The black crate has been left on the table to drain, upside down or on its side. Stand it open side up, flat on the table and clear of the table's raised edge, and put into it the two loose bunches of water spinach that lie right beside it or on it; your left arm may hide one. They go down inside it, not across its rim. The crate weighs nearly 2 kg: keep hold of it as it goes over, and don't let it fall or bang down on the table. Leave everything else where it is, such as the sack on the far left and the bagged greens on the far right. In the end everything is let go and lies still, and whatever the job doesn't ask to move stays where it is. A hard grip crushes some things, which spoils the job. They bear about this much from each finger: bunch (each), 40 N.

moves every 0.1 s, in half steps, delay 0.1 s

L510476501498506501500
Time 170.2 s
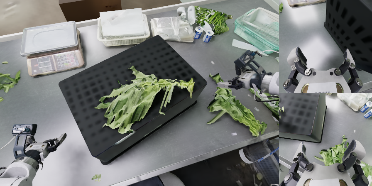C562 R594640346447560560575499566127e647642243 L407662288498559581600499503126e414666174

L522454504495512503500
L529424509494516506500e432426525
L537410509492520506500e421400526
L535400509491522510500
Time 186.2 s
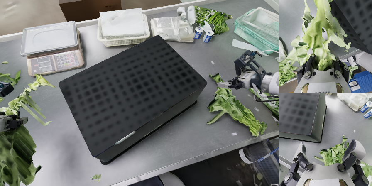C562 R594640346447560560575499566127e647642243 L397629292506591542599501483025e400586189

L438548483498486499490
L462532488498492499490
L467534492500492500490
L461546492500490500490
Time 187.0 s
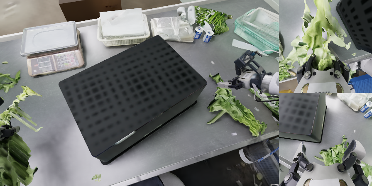C562 R594640346447560560575499566127e647642243 L381645288501591542600501497025e397594185

L455568484498490499490
L470546489498494499490
L479548494500496500490
L478558496500496500490
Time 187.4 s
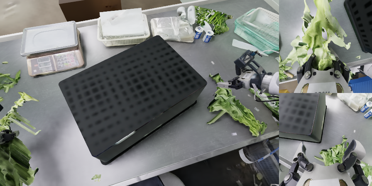C562 R594640346447560560575499566127e647642243 L374654286499590543600501502025e396597185

L474578488498494499490
L481550492
L488550492
L488560498
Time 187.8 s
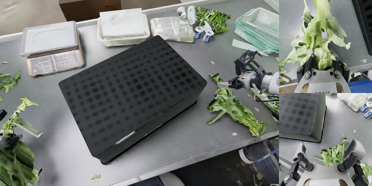C562 R594640346447560560575499566127e647642243 L371665285498590543600500504025e395599185

L486580492
L490556493
L492554493496498501490
L492560500
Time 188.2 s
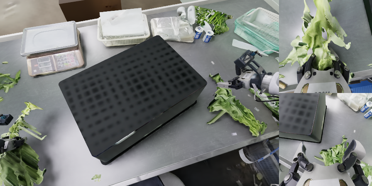C562 R594640346447560560575499566127e647642243 L369676285498591542600500504025e395601186

L490568493e496524513
L494544494e496522505
L498532499
L498532501
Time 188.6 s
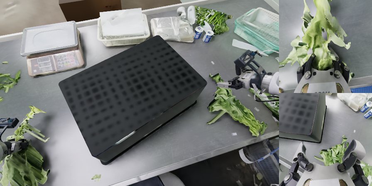C562 R594640346447560560575499566127e647642243 L367686284498591541600500505025e394604189

L496534499
L497530497
L499524498
L499520498
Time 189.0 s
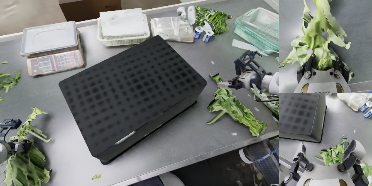C562 R594640346447560560575499566127e647642243 L367692284498591542600500505025e394605190

L500518500
L500516500
L501516498
L498516499
